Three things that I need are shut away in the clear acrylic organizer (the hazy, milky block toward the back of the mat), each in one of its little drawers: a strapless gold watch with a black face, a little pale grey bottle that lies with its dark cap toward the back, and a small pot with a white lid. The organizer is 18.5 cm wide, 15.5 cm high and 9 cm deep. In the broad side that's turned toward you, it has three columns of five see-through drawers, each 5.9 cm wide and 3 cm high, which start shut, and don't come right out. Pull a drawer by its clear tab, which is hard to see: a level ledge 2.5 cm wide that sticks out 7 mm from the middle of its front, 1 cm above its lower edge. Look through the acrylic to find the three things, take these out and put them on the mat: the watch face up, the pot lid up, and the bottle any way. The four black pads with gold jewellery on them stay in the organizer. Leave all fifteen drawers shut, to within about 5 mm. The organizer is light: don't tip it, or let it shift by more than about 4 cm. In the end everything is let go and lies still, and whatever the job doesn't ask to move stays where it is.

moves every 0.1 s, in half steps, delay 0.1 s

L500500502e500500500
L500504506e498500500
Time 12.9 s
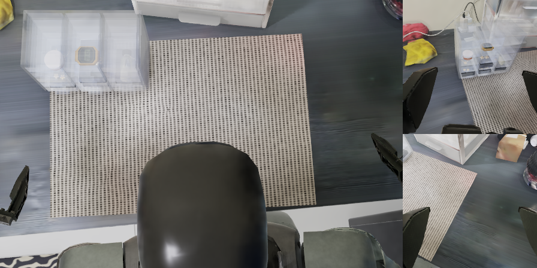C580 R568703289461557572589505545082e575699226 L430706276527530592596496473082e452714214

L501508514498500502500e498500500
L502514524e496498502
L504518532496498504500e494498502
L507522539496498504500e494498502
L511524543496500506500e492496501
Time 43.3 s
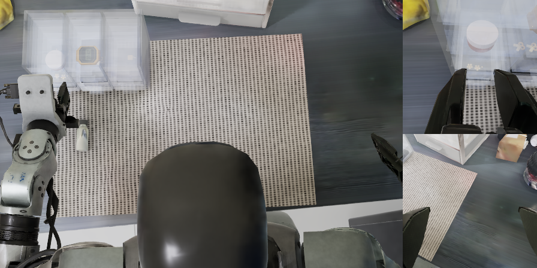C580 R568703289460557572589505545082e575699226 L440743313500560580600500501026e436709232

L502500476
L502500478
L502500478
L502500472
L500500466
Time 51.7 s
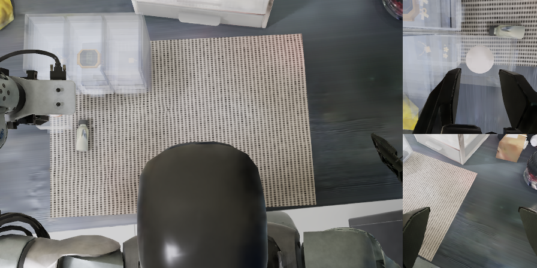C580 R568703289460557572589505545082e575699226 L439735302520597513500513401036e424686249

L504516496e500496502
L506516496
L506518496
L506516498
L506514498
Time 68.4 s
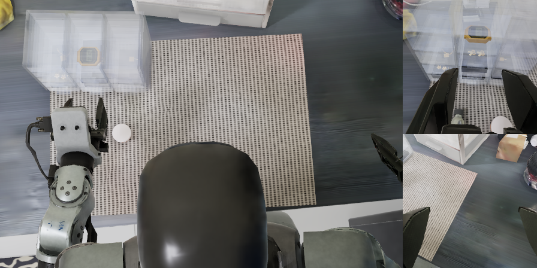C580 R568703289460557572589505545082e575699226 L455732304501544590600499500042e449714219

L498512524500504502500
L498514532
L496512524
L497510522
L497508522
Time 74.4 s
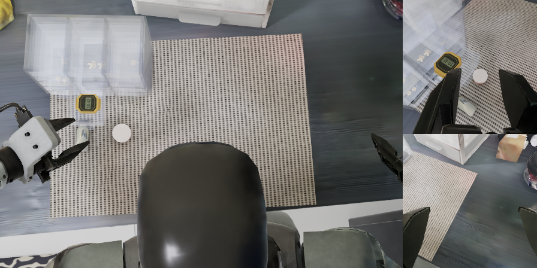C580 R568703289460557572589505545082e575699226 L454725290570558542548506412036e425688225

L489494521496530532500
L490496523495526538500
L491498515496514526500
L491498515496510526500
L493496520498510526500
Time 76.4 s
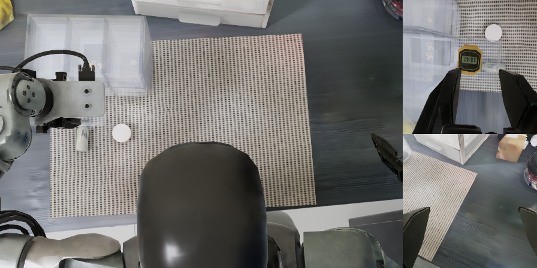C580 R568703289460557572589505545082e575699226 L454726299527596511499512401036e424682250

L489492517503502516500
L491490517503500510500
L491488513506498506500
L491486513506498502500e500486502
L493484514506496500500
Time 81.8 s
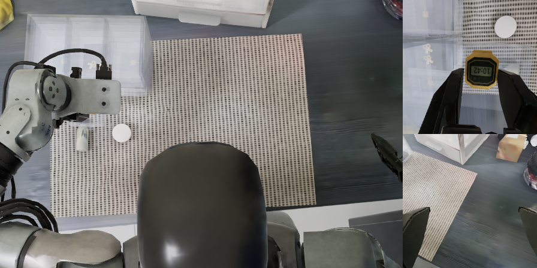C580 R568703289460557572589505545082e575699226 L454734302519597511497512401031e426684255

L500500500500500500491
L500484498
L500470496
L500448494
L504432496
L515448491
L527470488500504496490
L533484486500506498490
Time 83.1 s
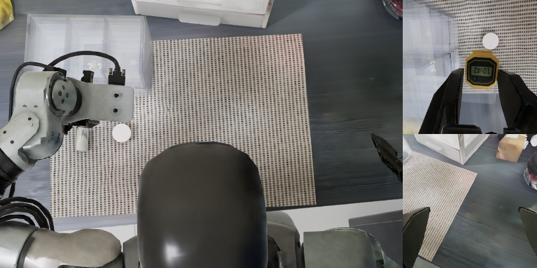C580 R568703289460557572589505545082e575699226 L462724298521597510492512401031e426681256

L531496488500508500490e505492514
L531500484500506500490
L531504480498506500490
L533502482500506500490
L533498486500506500490
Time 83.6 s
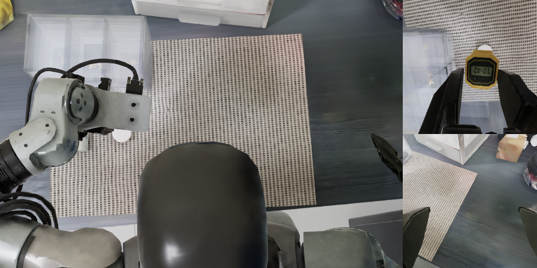C580 R568703289460557572589505545082e575699226 L468724294522597509487512402031e427681259

L531498488502506500490
L519498493
L515508493500504502490
L516514495502506502490
L523518492502506502490
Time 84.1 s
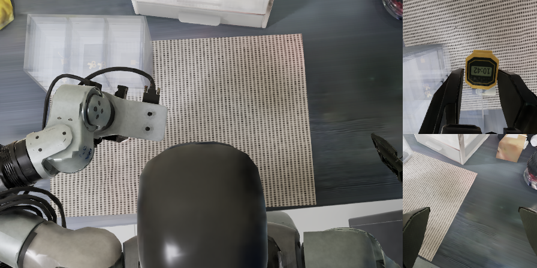C580 R568703289460557572589505545082e575699226 L474726292522597507482511402031e429684263

L523520492502506500490
L525520492502506500490
L522520494502506500490
L523522492502508502490
L514516495
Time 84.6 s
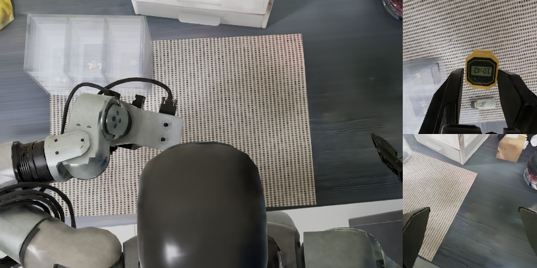C580 R568703289460557572589505545082e575699226 L479730290523597507479512403031e431687265

L506520498
L502524502
L502532502500504500490
L504532500
L502534502
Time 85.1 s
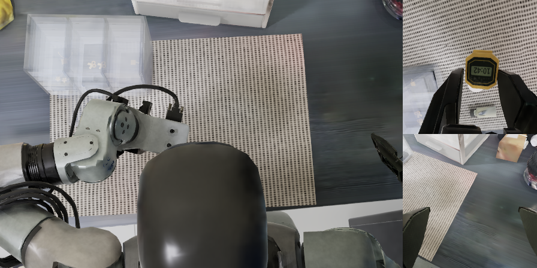C580 R568703289460557572589505545082e575699226 L479736289522597506477512403031e432689265

L504534500
L502534502502504500490
L504534502
L502522502
L502522500
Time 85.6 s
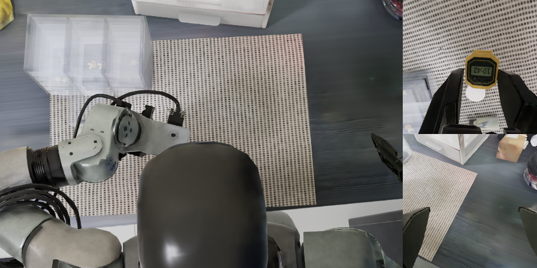C580 R568703289460557572589505545082e575699226 L480743289522597506475512404031e433693264

L502526500502504500490
L502534500
L504534500500506500490
L504534500
L504534500
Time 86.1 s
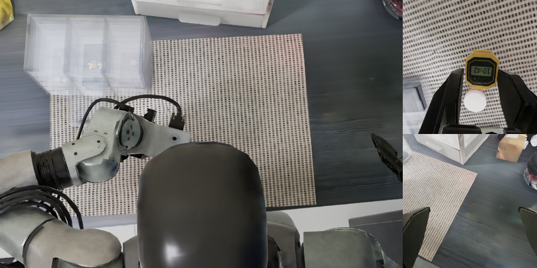C580 R568703289460557572589505545082e575699226 L480749289522597506474512404031e433695263

L502526498
L502526500502504500490
L502528498
L504526498
L502524498
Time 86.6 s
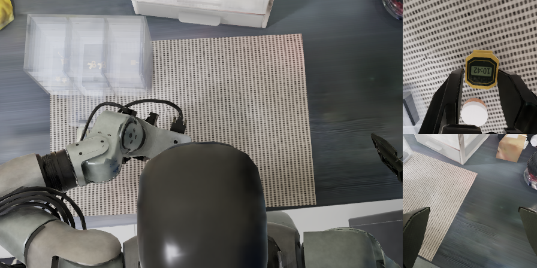C580 R568703289460557572589505545082e575699226 L480755289522597506473512405031e434698262

L504524500
L502518498
L502512498
L502504498500504500514
L502502498500502500512
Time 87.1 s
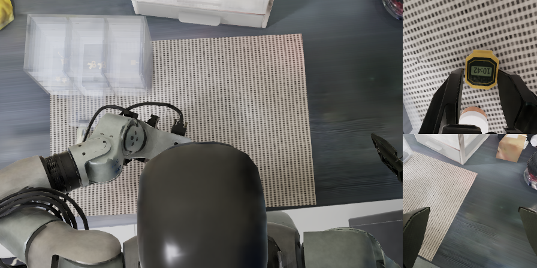C580 R568703289460557572589505545082e575699226 L480759289522597506472513405037e435699262

L504502496500502500508
L504500498
hold
hold
L502484498
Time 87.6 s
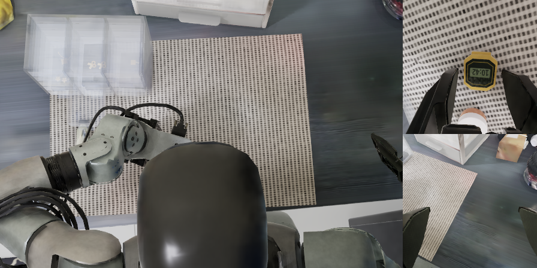C580 R568703289460557572589505545082e575699226 L480759289522597506472513405041e434699261

L500470496
L496456494505490492500
L492448493507478486500
L490454493509466479500
L490460495512462477500
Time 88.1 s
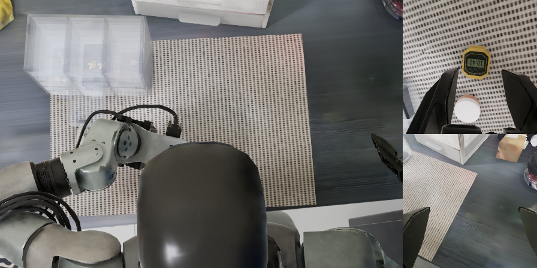C580 R568703289460557572589505545082e575699226 L479751287527596511482517403041e431696257

L488464499514460475500e473484450
L488462503516460475500e475482450
L488466501514460475500
L490466501514460475500
L488466505516460475500
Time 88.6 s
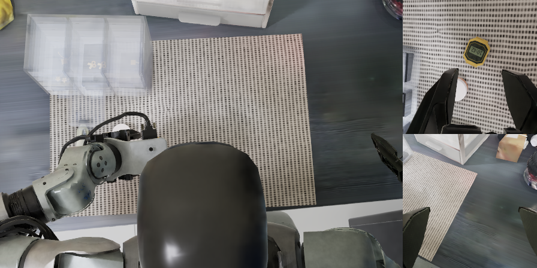C580 R568703289460557572589505545082e575699226 L475745285537588531519525405041e426693244

L484466505516460475500
L481466507516460475500
L481466511518462475500
L481468513518462475500
L479470513518460477500
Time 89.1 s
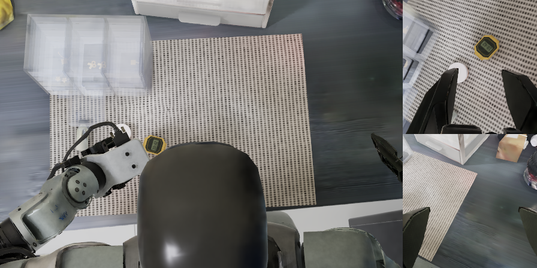C580 R568703289460557572589505545082e575699226 L471741284539579548548527417041e424690232

L475472512518460477500e501476456
L475474510518460477500e503478456
L473476508516460475500
L471478508516458475500
L470480506514460477500
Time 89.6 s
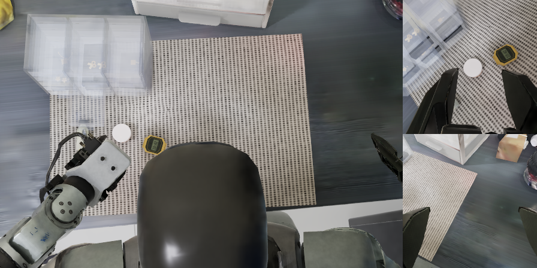C580 R568703289460557572589505545082e575699226 L464736286532565569577525442041e427687220

L468484506514460477500
L468486504512460477500
L468488500512460477500
L470488500512462477500
L470490502512460477500e520508473
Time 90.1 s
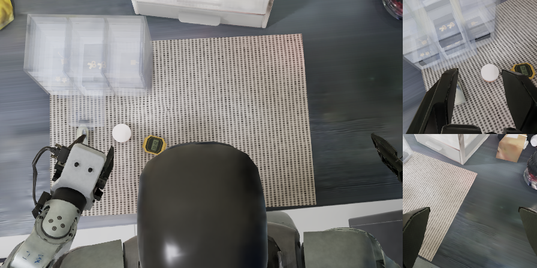C580 R568703289460557572589505545082e575699226 L458733287519552583594515470041e432691212

L471492510510462477500e515516487
L477498514508462476500
L487502509503474482500
L495506512501484488500
L501508516499490492500
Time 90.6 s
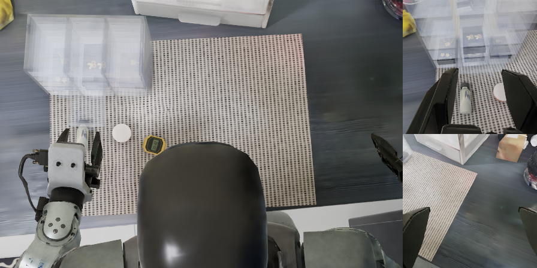C580 R568703289460557572589505545082e575699226 L454731291507544589599506489041e435695211

L502510524499488490500
L503512520495490492500
L503514520494492494500
L501514520494496496500
L500514522494496496500
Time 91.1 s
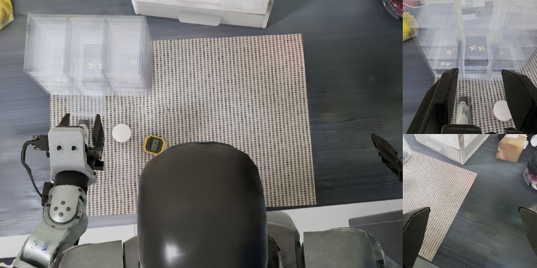C580 R568703289460557572589505545082e575699226 L454731299503542591600501496041e435701216

L500512522494496496500
L503512520494496496500
L503512520494498498500
L502512522e494508530
L502512524
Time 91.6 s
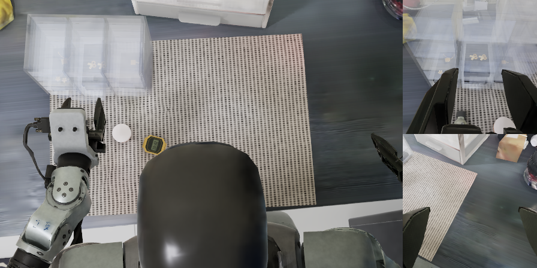C580 R568703289460557572589505545082e575699226 L454731306502542591600501497041e435705222

L502512524
L501512516
L501512514
L501512516
L503508520
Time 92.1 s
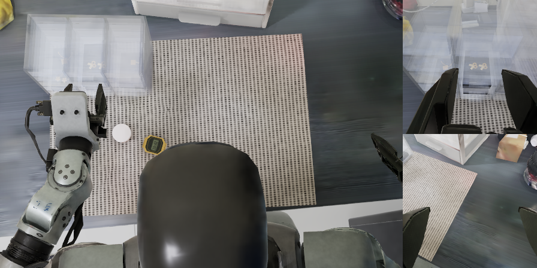C580 R568703289460557572589505545082e575699226 L455731311502543590600500497041e434706228

L503510518
L501508510
L500506502
L501504486
L500502476
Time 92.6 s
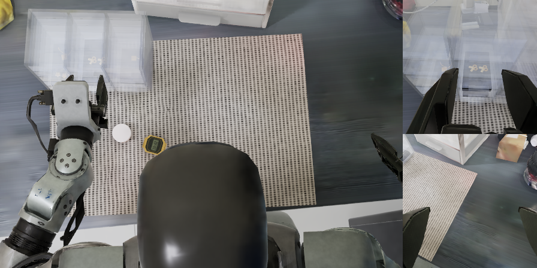C580 R568703289460557572589505545082e575699226 L455732313502544590600500497041e435707230

L500498476
L499492480500500498540
L499492480498500500540
L498494476496500500527
L500496478496500500507
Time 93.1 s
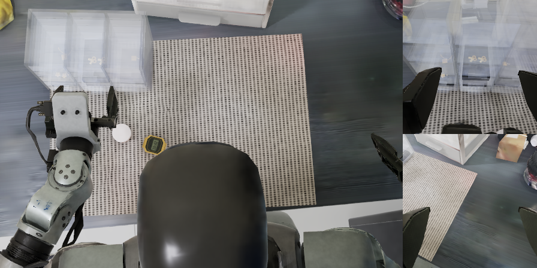C580 R568703289460557572589505545082e575699226 L455732308503546589600500497080e434706226

L499498480
L499498482
L499498482496500500500
L499496484
L499498484
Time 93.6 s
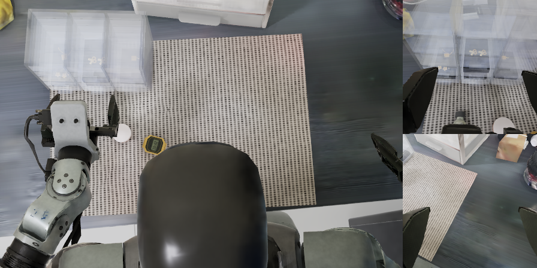C580 R568703289460557572589505545082e575699226 L455731305503547588600500497081e433704224

L499498484496500498500
L499498486
L501498490
L501500488496500500500
L499500486
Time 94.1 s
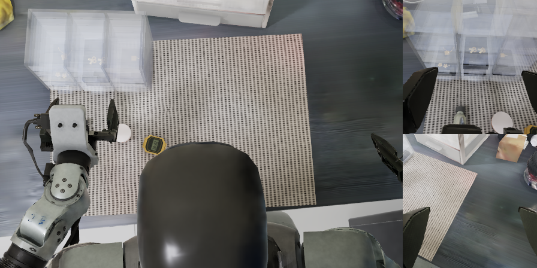C580 R568703289460557572589505545082e575699226 L455730303503548588600500497081e433702222

L499500484494500500500
L499500484494500500500
L499500486494500500500
L499502484494500500500
L499502486
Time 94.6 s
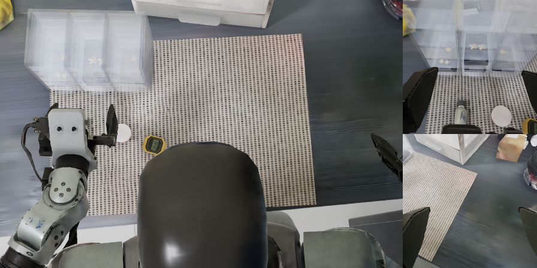C580 R568703289460557572589505545082e575699226 L454730300503550587600500497081e432700221

L501502490e490484499
L500502494e492486501
L502504494
L501506492
L500506494
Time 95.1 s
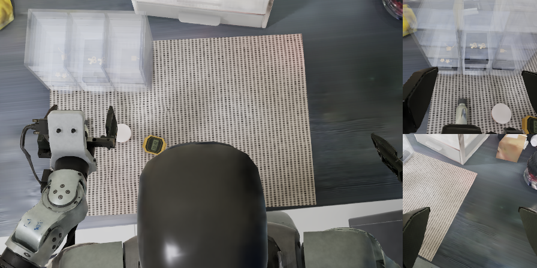C580 R568703289460557572589505545082e575699226 L454730300503551586600500497081e431698221

L500504496
hold
hold
hold
hold
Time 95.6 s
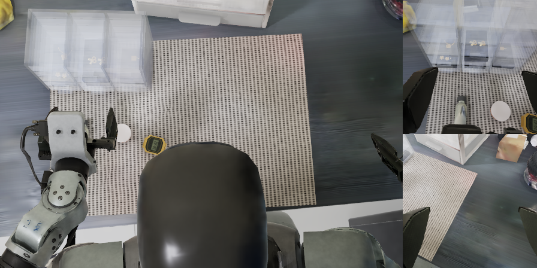C580 R568703289460557572589505545082e575699226 L454730299503551586600500497081e431698221

hold
hold
hold
hold
hold
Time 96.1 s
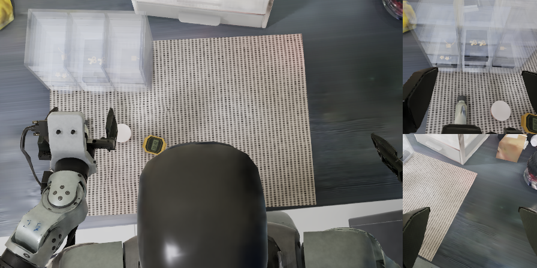C580 R568703289460557572589505545082e575699226 L454730299503551586600500497081e431698221

hold
hold
hold
hold
hold
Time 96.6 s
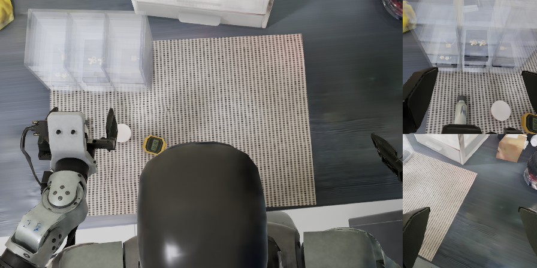C580 R568703289460557572589505545082e575699226 L454730299503551586600500497081e431698221

done
